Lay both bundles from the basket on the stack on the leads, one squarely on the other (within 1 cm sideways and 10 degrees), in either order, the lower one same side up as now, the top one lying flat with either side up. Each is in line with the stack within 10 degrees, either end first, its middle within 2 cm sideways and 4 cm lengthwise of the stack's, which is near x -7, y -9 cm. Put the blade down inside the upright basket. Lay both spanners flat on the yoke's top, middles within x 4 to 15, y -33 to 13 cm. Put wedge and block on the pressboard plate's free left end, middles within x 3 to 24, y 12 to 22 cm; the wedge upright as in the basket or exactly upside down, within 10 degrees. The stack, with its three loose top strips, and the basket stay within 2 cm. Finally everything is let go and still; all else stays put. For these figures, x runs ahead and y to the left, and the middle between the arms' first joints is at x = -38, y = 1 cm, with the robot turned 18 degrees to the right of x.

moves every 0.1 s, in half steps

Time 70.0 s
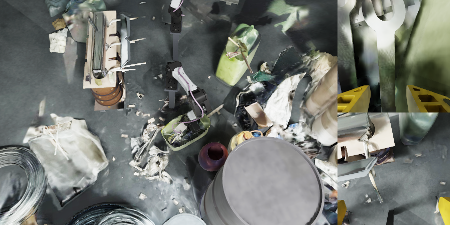C563 R440764618450587503508501600094 L526923440486598514429481567037

hold
hold
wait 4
L500500500500500500463
L500500500500500500463
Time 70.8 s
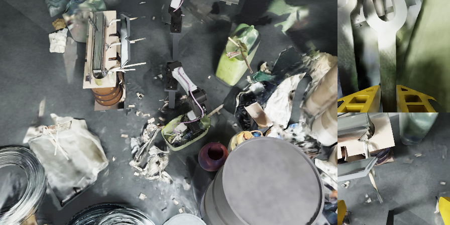C563 R440764618450587503508501600094 L526923440486598514429481567016

L500500500500500500484
L500498498500500500486
L500498498500500500486
L500498498500500500486
L503450492
L506402485
L505358472498502500490
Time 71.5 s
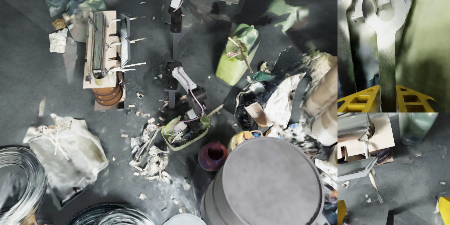C563 R440764618450587503508501600094 L526916441486598515429479567014

L505338456494504499490
L482348448492514501490
L451360452493522505490
L416374462497530510490
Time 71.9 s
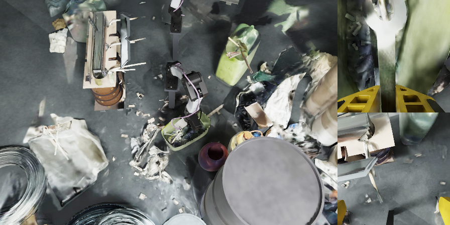C563 R440764618450587503508501600094 L525893432490599510435486574014

L395380468496534514490
L386384473494532513490
L384384477492532513490
L383386485492530513490
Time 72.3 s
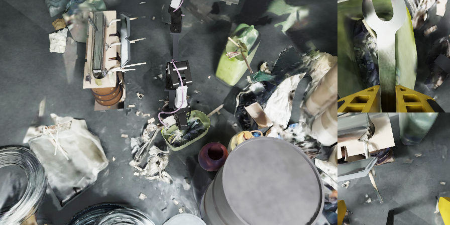C563 R440764618450587503508501600094 L508876425489599508454488588014

L382386491492530513490
L381388501492528513490
L380390510493528511490
L381390521493528511490
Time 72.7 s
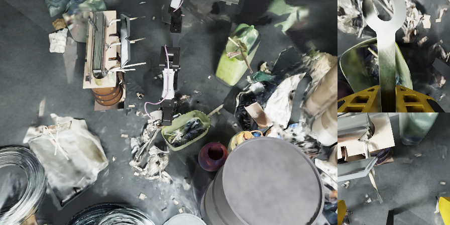C563 R440764618450587503508501600094 L490859423488599503474494596014

L382390527493528509490
L384390531493528509490
L386386531491526509490
L387384535489526509490
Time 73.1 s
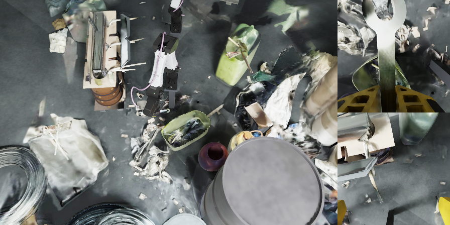C563 R440764618450587503508501600094 L474846428487599502492497600014

L391384542489526509490
L396386550489526507490
L401386555489526505490
L408386562488524503490
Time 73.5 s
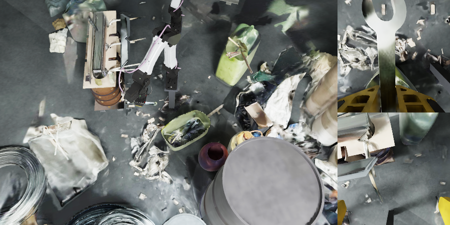C563 R440764618450587503508501600094 L454828437484599499515503599014

L412386566486524502490
L419386573484524502490
L425386578483524504490
L434402569488522503490
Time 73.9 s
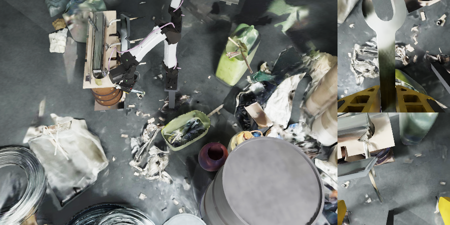C563 R440764618450587503508501600094 L439814450484599496535509593014

L441418560490520503490
L444434550492518503490
L436458545498522500490
L429476540502526498490
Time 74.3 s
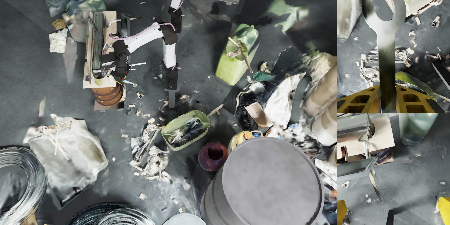C563 R440764618450587503508501600094 L430806458485599496548510587014

L427484536502526498490
L425484542504530500490
L422482549506534503490
L424480550507536505490
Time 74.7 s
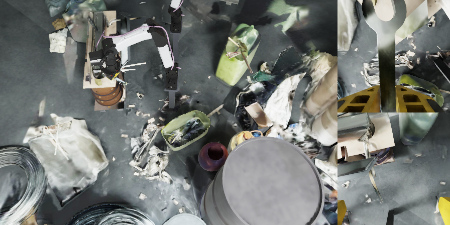C563 R440764618450587503508501600094 L418806464489599500561507579014

L425484558511536507490
L426484562511536507490
L428484568513536506490
L427484574513538506490
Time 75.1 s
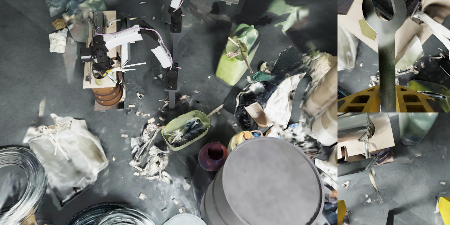C563 R440764618450587503508501600094 L408807470490599505573504568014

L431484579513538506490
L437484579515538506490
L442488582515536506490
L451490579515532506490
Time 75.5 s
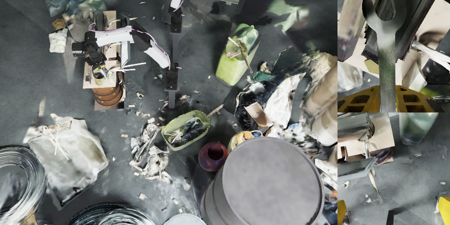C563 R440764618450587503508501600094 L397808481491599511584502554014

L460490572513528506490
L467488563513524506490
L472486549511518505490
L480492538509514505490
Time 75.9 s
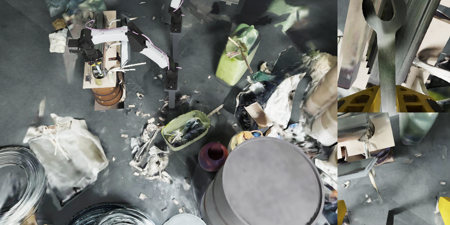C563 R440764618450587503508501600094 L391809489493599515591500542014

L486498533509510505490
L489502529509508505490
L489504529509508507490
L487508529507506507490
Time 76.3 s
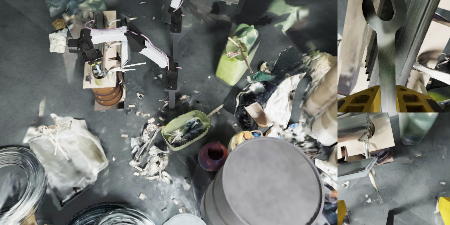C563 R440764618450587503508501600094 L391810490494598516592499540014

L487512529507506505490
L483508528507506507490
L485506524507506507490
L487502523507504507490
